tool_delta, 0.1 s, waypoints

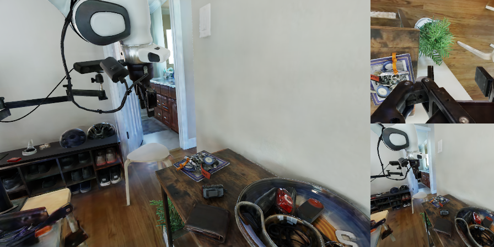R -138 150 592, -5 96 27, -51 -25 82, 59. Camera 389, -2 33 94, 100 6 0

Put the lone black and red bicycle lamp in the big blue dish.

R480441513507501510501
